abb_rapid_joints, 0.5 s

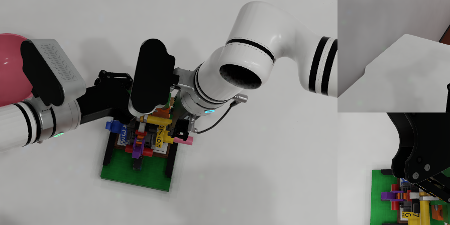R joints 79 85 28 75 -86 58 -13, 364 -23 161, 7 24 -97, 97 -26 1, 23. L joints -40 -76 -37 -88 -116 18 -131, 405 24 204, 36 -74 -56, -87 -49 8, 18. Camera 102 9 1035, 30 -3 -95, -9 -100 0
T_ROB_R: MoveAbsJ [79.1,84.7,27.9,74.6,-85.6,58.0,-13.3], vmax, fine, tool0;
T_ROB_R: g_MoveTo 23.2;
T_ROB_L: MoveAbsJ [-40.0,-76.3,-36.7,-88.4,-116.0,17.9,-130.6], vmax, fine, tool0;
T_ROB_L: g_MoveTo 17.8;

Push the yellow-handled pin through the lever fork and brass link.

T_ROB_R: MoveAbsJ [57.8,68.7,32.5,89.4,-85.9,44.0,-37.7], vmax, fine, tool0;
T_ROB_R: g_MoveTo 23.6;
T_ROB_L: g_MoveTo 0.0;
